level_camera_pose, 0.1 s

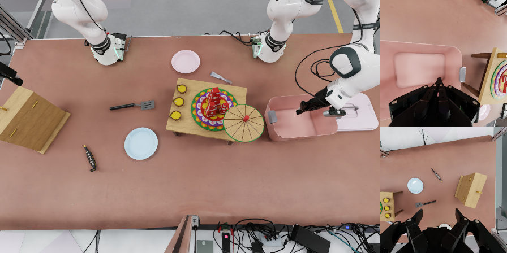R -614 532 353, 3 100 0, -99 3 12, 89. L 507 856 383, -35 94 -5, -93 -35 -8, 1. Camera 1046, -2 94 34, 100 2 0
R347633338503600500401503512089 L627714346465594495407465492001

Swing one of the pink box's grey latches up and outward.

L616718345447585496415447492000
